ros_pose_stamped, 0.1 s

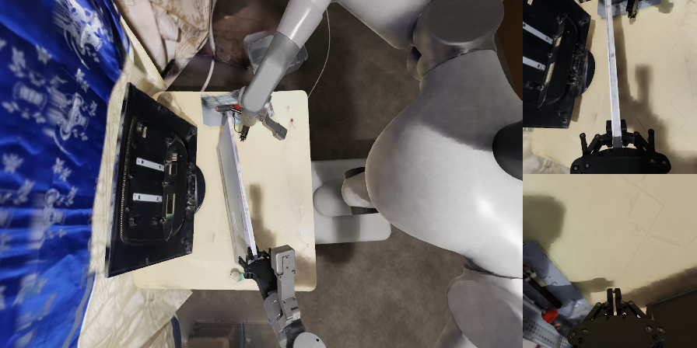R 401 -266 49, 18 -3 -98, 32 95 3, 3. L 384 157 242, 34 -63 -69, -93 -13 -34, 12. Camera 355 61 839, -1 -20 -98, -100 7 0
right_pose: {position: {x: 0.4014, y: -0.2663, z: 0.0486}, orientation: {x: 0.164, y: 0.982, z: 0.000, w: 0.093}}
right_gripper: {position: 0.0031}
left_pose: {position: {x: 0.3841, y: 0.1569, z: 0.2424}, orientation: {x: 0.651, y: -0.651, z: 0.375, w: 0.112}}
left_gripper: {position: 0.0117}

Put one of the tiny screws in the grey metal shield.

right_pose: {position: {x: 0.4109, y: -0.2893, z: 0.0484}, orientation: {x: 0.193, y: 0.976, z: -0.003, w: 0.098}}
right_gripper: {position: 0.0000}
left_pose: {position: {x: 0.3838, y: 0.1566, z: 0.2426}, orientation: {x: 0.650, y: -0.651, z: 0.375, w: 0.113}}
left_gripper: {position: 0.0000}
